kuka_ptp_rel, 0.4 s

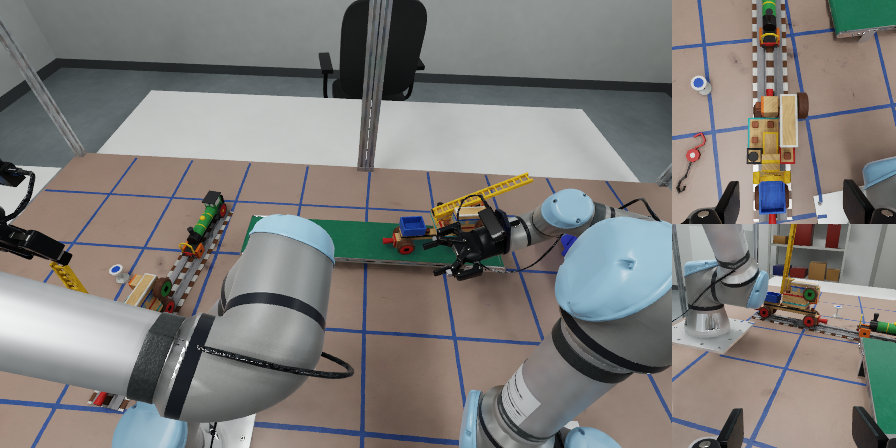R joints 70 -82 114 -62 -37 200, 404 -147 221, -21 93 -31, 97 25 8, 72. L joints -2 -56 -103 -116 72 97, 223 571 406, 28 -10 -96, -16 -99 6, 72. Camera -110 57 897, 67 3 -74, 6 -100 1

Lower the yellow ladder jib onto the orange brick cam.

R: GRIP(72.1)
L: PTP_REL {A1 3.61, A2 1.40, A3 -2.02, A4 -0.15, A5 -2.01, A6 3.81}
